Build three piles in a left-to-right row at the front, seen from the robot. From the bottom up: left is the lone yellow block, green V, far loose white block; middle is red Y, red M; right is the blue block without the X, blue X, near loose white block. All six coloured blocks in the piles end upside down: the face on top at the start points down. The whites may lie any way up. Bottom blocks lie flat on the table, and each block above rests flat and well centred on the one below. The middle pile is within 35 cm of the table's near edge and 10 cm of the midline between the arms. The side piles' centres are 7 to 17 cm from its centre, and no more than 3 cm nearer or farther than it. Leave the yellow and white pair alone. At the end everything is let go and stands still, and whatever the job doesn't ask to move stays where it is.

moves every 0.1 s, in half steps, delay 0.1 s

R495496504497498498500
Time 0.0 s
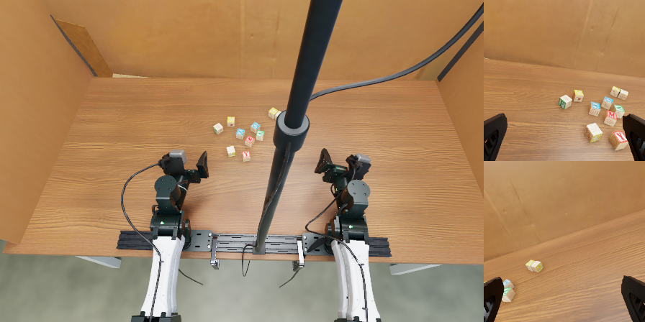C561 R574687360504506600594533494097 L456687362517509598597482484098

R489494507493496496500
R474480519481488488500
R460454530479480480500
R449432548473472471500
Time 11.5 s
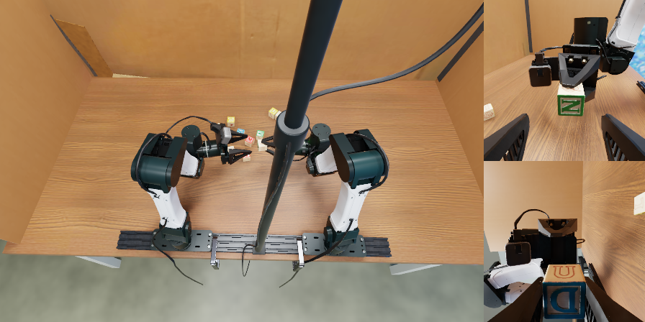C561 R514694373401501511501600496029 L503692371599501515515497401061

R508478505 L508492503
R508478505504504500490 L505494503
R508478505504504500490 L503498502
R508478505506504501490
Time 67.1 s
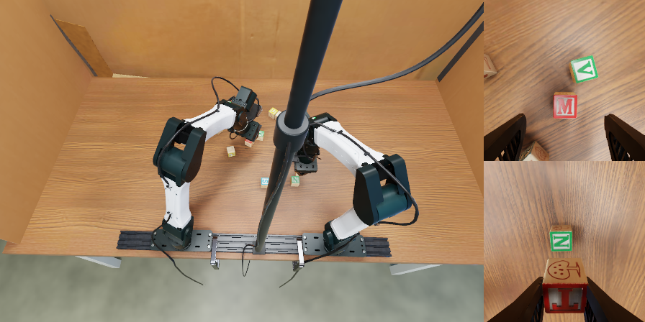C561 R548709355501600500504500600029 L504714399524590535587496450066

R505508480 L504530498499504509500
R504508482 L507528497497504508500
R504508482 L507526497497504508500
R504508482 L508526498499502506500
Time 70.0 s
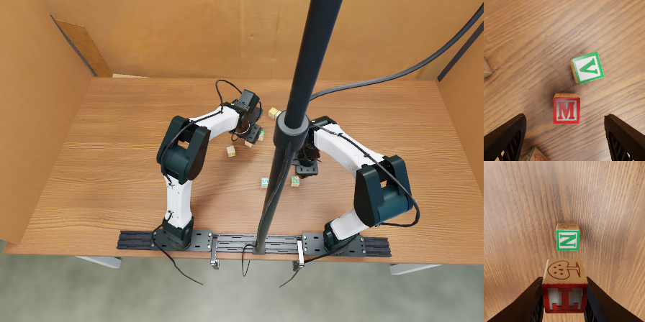C561 R549711354501600500502500600029 L505718400521591535586499449066

R493540500 L499544497
R496544495494500499490 L496548491
R496540495492500497490 L496542491
R498532496494502499490 L497534493
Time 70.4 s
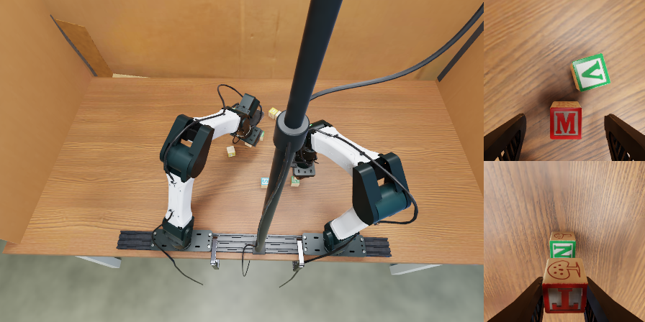C561 R547716354501600501500499600029 L505724400521591535586500449066

R498528496494502499490 L499526494
R499526494494502499490 L499524494
R499528494494502499490 L499524494
R501528494494502499490 L497526493
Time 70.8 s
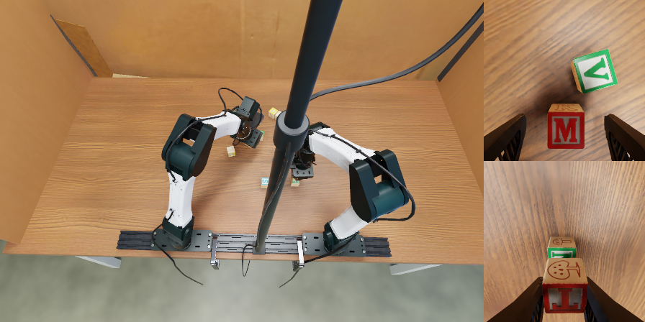C561 R547718355501600501500499600029 L506727400521591535586500449066

R501528494494504499490 L498528492
R501522494494504499490 L498522492
R501516494494504499490 L497514493
R501512494 L497510493
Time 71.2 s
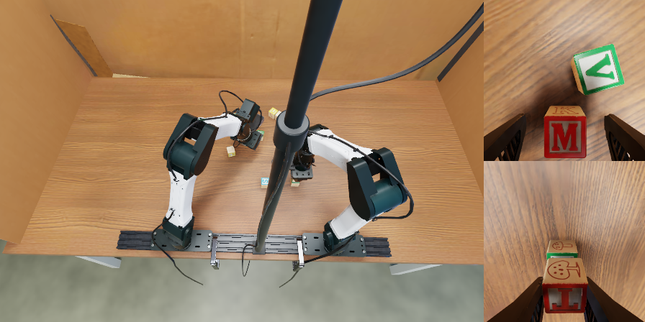C561 R547720355501600500500500600029 L506729400521591535586500449066

R500512496 L498508496
R500512496 L496508495
R500512496 L498508496
R500512496 L499508494
R500512496 L496508495
R500510496 L496508495
R499506497 L499508494
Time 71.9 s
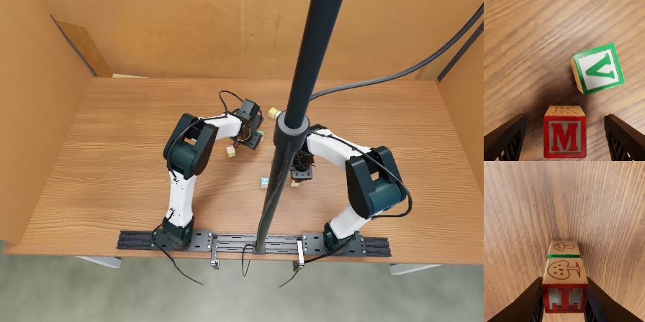C561 R547721354502600499501501600029 L506729400521591535586500449066

R499504497 L499508494
L496508495
L498508496
L496508495
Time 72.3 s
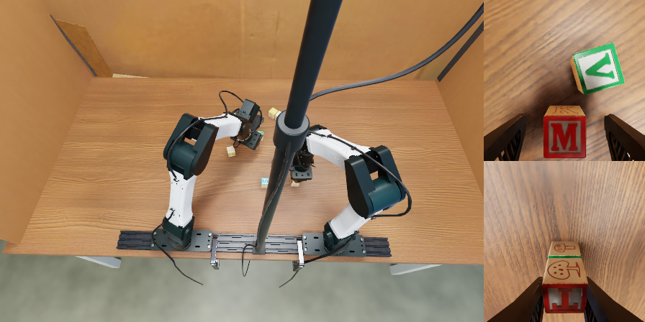C561 R547722354502600498501502600029 L506729400521591535586500449066

L498508496
L498508496
L498508496
L496508495
L498508496
L496506495
L498506496
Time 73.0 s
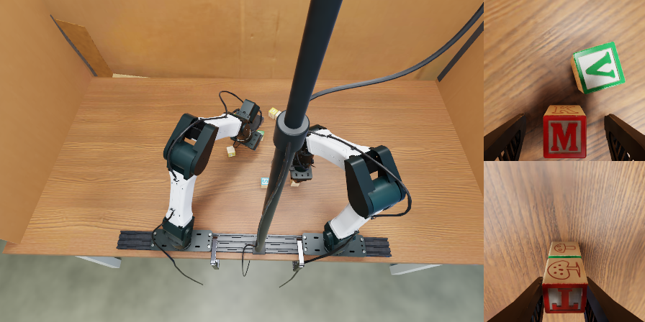C561 R547722354502600498502502600029 L506730399521591535586500449066

L498506496
L498506496
L498506496
L498506496
L498504496
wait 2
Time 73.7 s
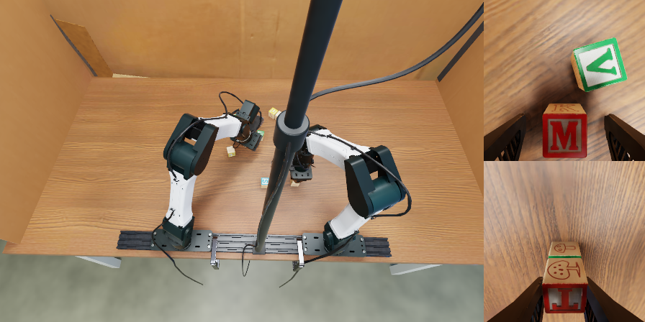C561 R547722354502600498502502600029 L505730399521592534586500449066

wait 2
R501502498
R501504498
R501504498500500500532 L502500501500500500460
R501504498500500500532 L502500501500500500460
R501502498500500500525 L502500501500500500460
R497494508 L502500501500500500471
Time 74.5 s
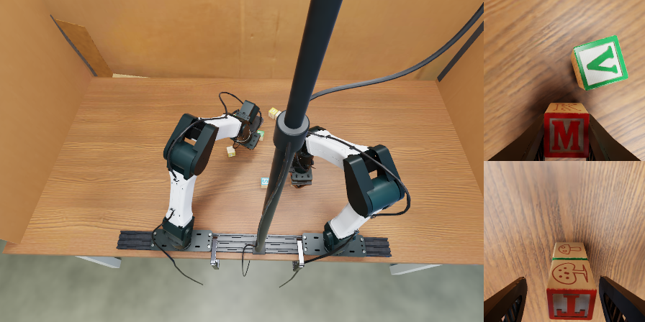C561 R548723353503600497502503600060 L505730399521592534586500449029

R497492508 L502498501500500500472
R497492508 L502498501500500500472
R497490508 L502498501500500500472
R497474508 L502484501
R497456508 L502470501
R496412514505500503500 L501428503
R490368527513500506500 L503386507
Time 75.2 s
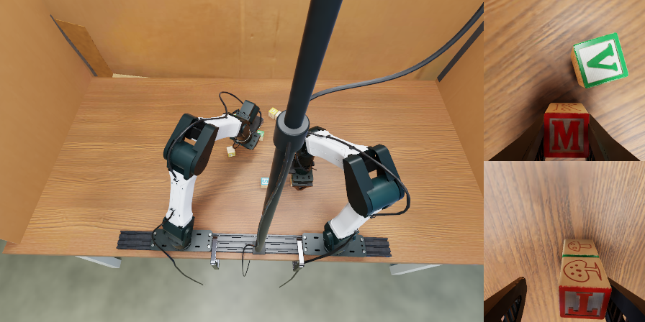C561 R549721350505599490502510600060 L504730397519593530586500449029

R467354557526508526500 L517348518508494479490
R452360574534518544500 L533316535515486457490
R439404575530524561500 L536342529509478437490
R434440572526530572500 L536382518499474426490
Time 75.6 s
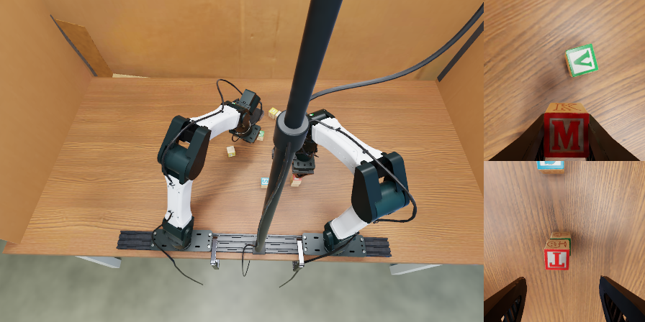C561 R544705358491600502507499600060 L507712397527591532587491451029

R432460568523528580500 L526424507487474419490
R435472551518526584500 L520452487478476418490
R440470536514520587500 L516458470472482417490
R443460528512516587500 L516450463470486415490
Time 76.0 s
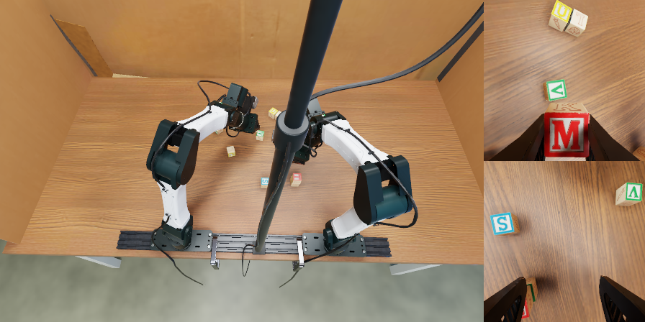C561 R535705372456587521525489596060 L510707400555576535583457464029

R447448517511510589500 L511440455467490413490
R453440508511506589500 L507434450465494412490
R461436495508500585500 L503434438463500416490
R467434484506496581500 L497434430461506419490
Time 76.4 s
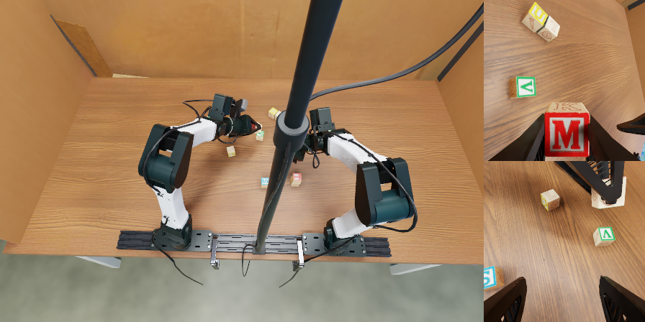C561 R529704377430564533534490593060 L511704397577554533563427474029

R474436474502492572500 L494438423459510425490
R481440467499490563500 L489440423460514432490
R484446464497488554500 L488448422460516442490
R489454465495488549500 L484454424462516451490
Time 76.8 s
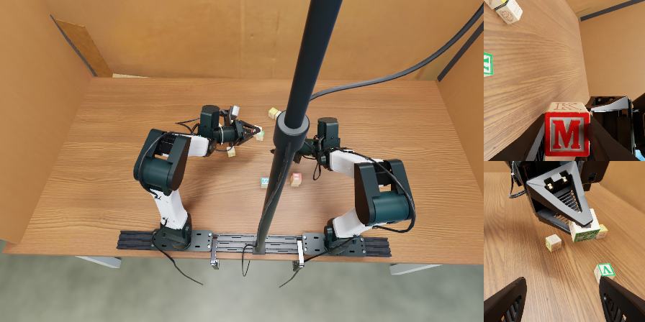C561 R525698376413532537536492593060 L511698388593526527531407482029

R492468467491488541500 L482460430464516459490
R494480468485488535500 L481468436466516464490
R494484472486488529500 L481478451468514473490
R493486474486490527500 L484494462467512482490
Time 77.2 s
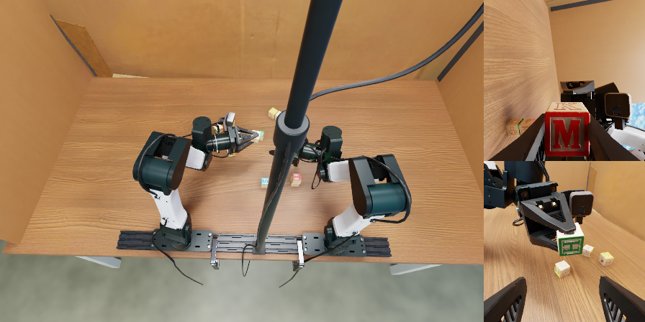C561 R523692372406509533532493594060 L509690377598504519506401489029

R488490481486490519500 L485502474471508489490
R484492488485492517500 L488500481479506492490
R476490497489494510500 L489498491486504496490
R472492504491496506500 L489502495489502498490
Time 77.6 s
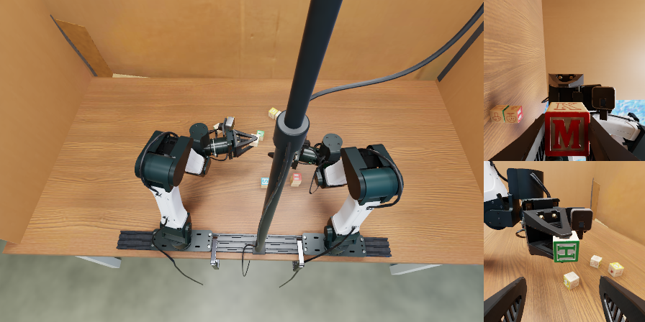C561 R520692369404502529529499596060 L509690374599500516501400498029

R481490507 L489500498494502499490
R492486514 L489500498
R501482517503506502500 L489500498
R501480517506506501500 L489498498
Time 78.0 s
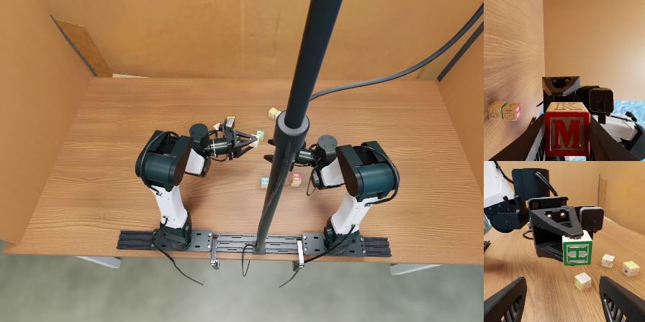C561 R518693368404502526526504596060 L509691374599500515500400501029

R502480515506504501500 L489498498
R500480514506504501500 L488498500
R500480514506504501500 L488498500
R500480514506504501500 L491498499
R500480514506504501500 L491498499
R502480513506504501500 L491498499
R502480513506504501500 L491498499
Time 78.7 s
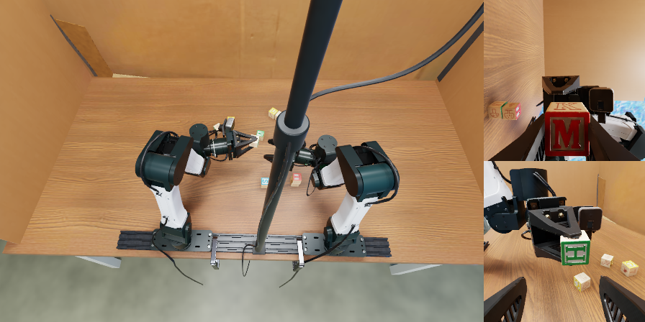C561 R518693368404502527527504596060 L509691374599500515500400501029

R502480513506502501500 L491498499
R500480512506502501500 L491498499
R500480512506502501500 L494498499
R500480512506502501500 L497498498
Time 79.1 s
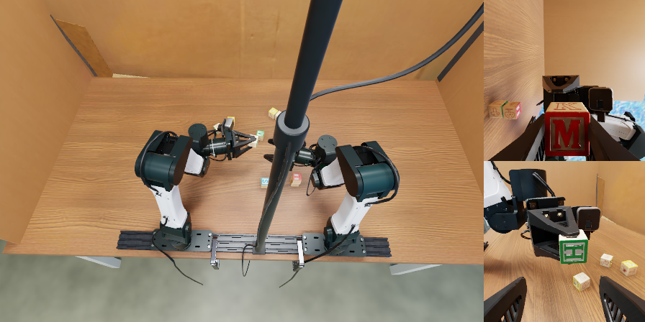C561 R518693368404502527527505596060 L508691374599500515500400502029

R500480512506502501500
R500480512507502500500
R500480512509502501500
R502480508509502501500
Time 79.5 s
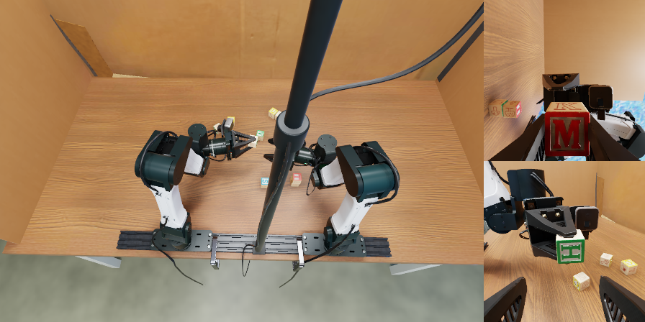C561 R518693369404503528528506596060 L508691374599500515500400502029

R501482506509500501500
R501482506509500501500
R501482506509500501500
R501482506509500501500
R501482506509500501500
R501482506509500501500
R501486506507500500500
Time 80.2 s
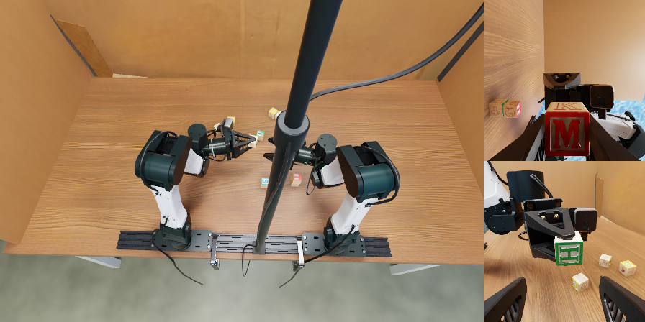C561 R518692369404502528528504596060 L508691374599500515500400502029

R501490503
R502496501
hold
hold
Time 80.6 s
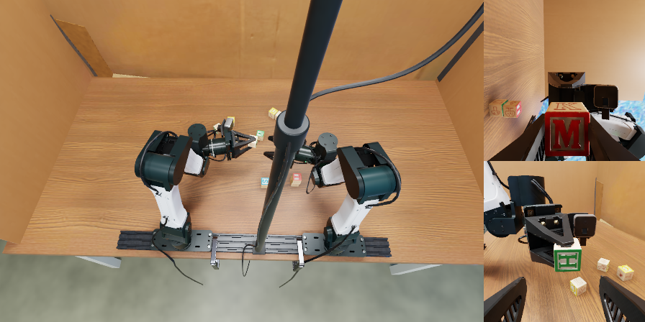C561 R518691370404501528528503596060 L508691374599500515500400502029

hold
R491500506
R480498509504498500500
R468498513
R462504516
R463512517
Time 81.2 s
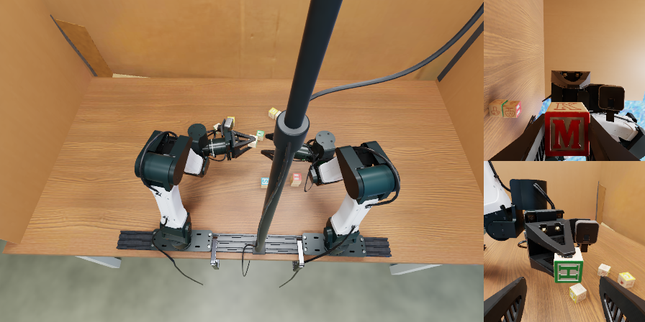C561 R514689371403500526526500597060 L508691374599500515500400502029

R471512517
R476516516
R482518514496504500500
R483518513
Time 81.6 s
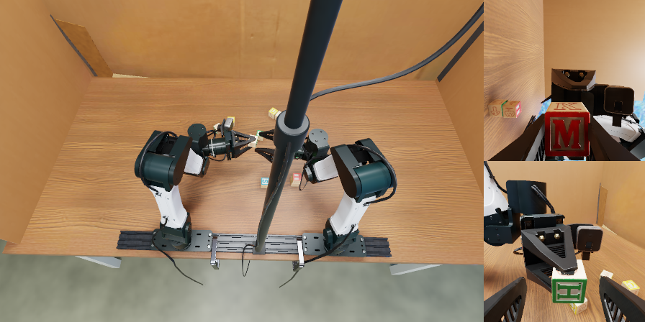C561 R510688372403499526526499597060 L508690374599500515500400502029

R484518511
R481514512
R482514510
R488514509
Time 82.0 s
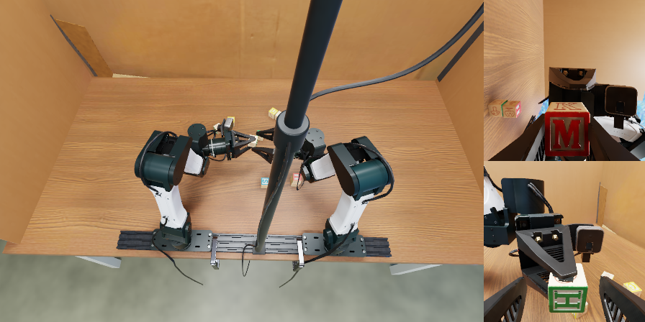C561 R507689373403499526526499597060 L508690374599500515500400502029

R493516507
R494518506495502497500
R495518504495502497500
R495516504
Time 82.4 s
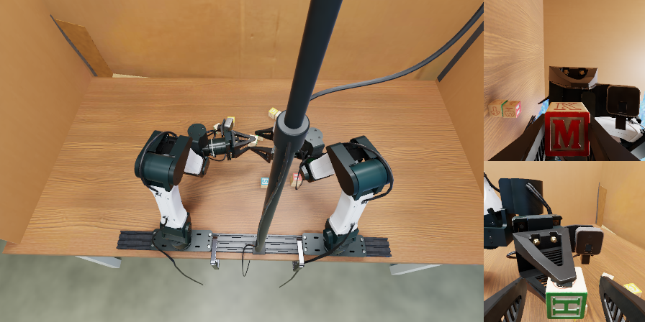C561 R507689374404500527527499596060 L508690374599500515500400502029

R495514504
R496514502
R496512502
R496514502
R496514502
R496514502
R496512502
R496514502
R496514502
R496514502
R496512502
R498512503
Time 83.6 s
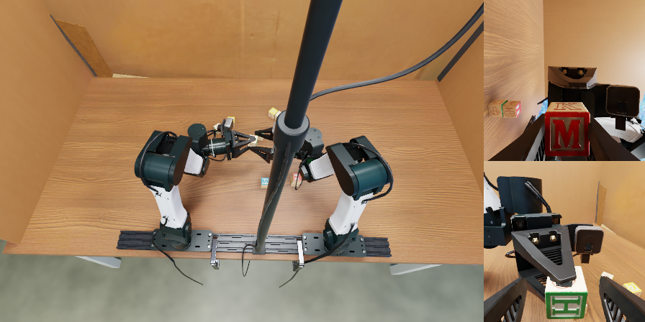C561 R507689374404500527527499596060 L508690374599500515500400501029

R498510503
R499508502
R499508502
R499508502
R499508502
R499508502
R499508502
R499508502
R499506502
R499504502
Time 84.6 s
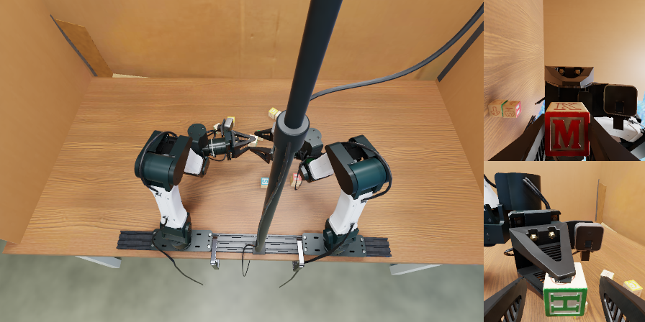C561 R506690374404501527527500596060 L508690374599500515500400501029

hold
hold
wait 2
R498500499500500500460
R500500500499500502460
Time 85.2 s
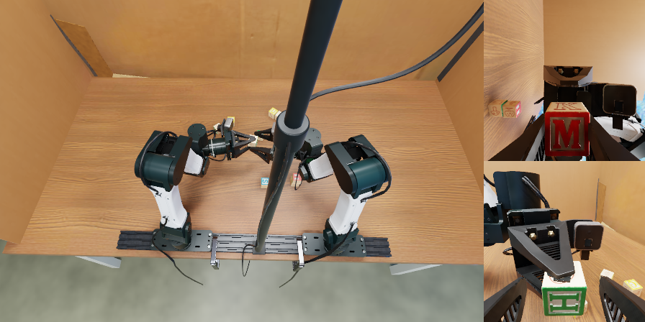C561 R506690374404501527527500596040 L508690374599500515500400501029

R500500500499500502461
R500502500499500502472
R500500500497500501472
R500500500497500501472
